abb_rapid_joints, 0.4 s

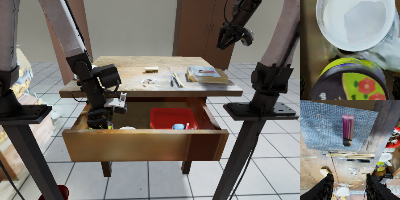R joints -7 91 78 -80 -26 83, 269 -353 160, 0 45 -90, -100 1 0, 38. L joints -73 111 35 -1 6 17, 62 127 -98, -5 -23 -97, -100 3 4, 93. Camera -411 -3 286, 86 -6 -50, -5 -100 2
T_ROB_R: MoveAbsJ [-6.8,90.8,77.9,-80.3,-26.3,82.5], vmax, fine, tool0;
T_ROB_R: g_MoveTo 37.6;
T_ROB_L: MoveAbsJ [-72.9,111.2,34.6,-1.3,5.7,17.4], vmax, fine, tool0;
T_ROB_L: g_MoveTo 93.3;

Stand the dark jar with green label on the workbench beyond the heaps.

T_ROB_R: g_MoveTo 38.1;
T_ROB_L: MoveAbsJ [-72.6,112.2,29.8,5.6,5.3,17.9], vmax, fine, tool0;
T_ROB_L: g_MoveTo 94.0;
